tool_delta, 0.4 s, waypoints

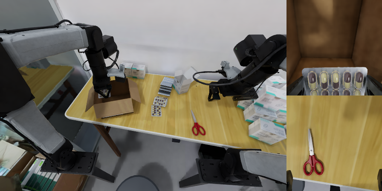R 309 370 296, 0 97 23, 100 0 0, 97. L -184 392 371, -3 100 -6, 28 -5 -96, 69. Camera 531, -2 76 65, 100 3 0

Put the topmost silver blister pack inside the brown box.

R501501496499501500501 L497485569504503508496
